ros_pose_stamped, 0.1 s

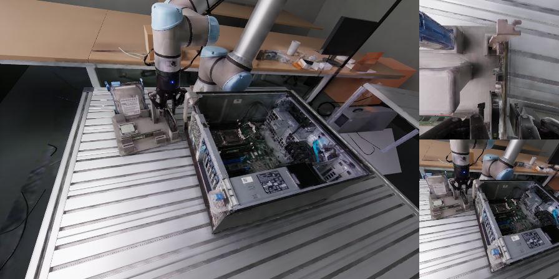R 224 -230 79, 1 0 -100, -20 98 0, 33. Camera 722 -295 496, -60 32 -73, 29 94 18
pose: {position: {x: 0.2239, y: -0.2297, z: 0.0794}, orientation: {x: -0.101, y: 0.995, z: 0.000, w: 0.007}}
gripper: {position: 0.0334}

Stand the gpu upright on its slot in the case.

pose: {position: {x: 0.2240, y: -0.2297, z: 0.0660}, orientation: {x: -0.101, y: 0.995, z: 0.000, w: 0.006}}
gripper: {position: 0.0298}
